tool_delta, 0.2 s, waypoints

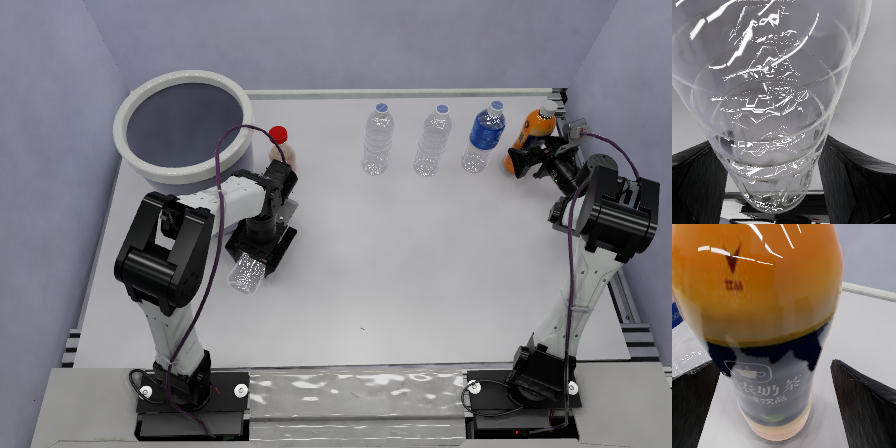R 448 880 705, -39 0 92, 92 0 39, 86. L -173 934 425, -12 99 3, 90 12 -41, 62. Camera 964, 0 87 49, 100 0 0

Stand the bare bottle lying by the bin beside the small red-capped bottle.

R493498476501497502501 L498500498500500502486
